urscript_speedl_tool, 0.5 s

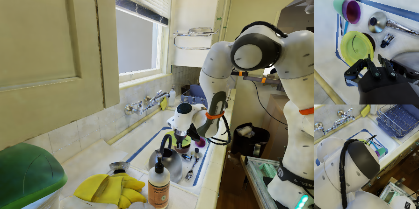R 150 555 819, 5 90 44, -8 44 -89, 34. Camera 636, 1 33 94, 100 -3 0

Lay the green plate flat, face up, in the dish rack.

speedl(in_tool([0.000, -0.001, 0.024, 0.00, 0.00, 0.00]), a=5)
rq_move(157)
